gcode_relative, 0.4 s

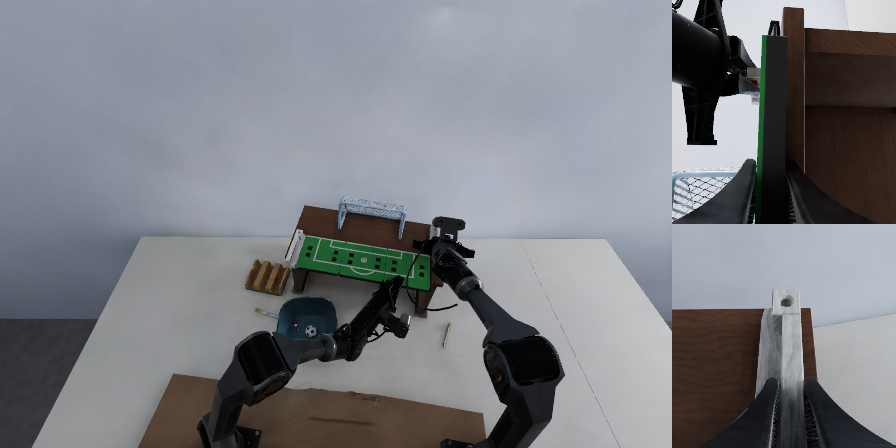R 517 -240 246, 81 -11 -58, -14 -99 0, 12. L 382 -116 222, 81 -59 0, 1 0 -100, 14. Camera -93 33 987, 66 4 -75, 7 -100 1

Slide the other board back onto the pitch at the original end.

T1 G91 G1 X-1.9 Y0.6 Z0.7 A0.0 B-0.2 C-0.2 S7.8
T2 G91 G1 X0.0 Y0.0 Z0.0 A0.0 B0.0 C0.0 S0.0
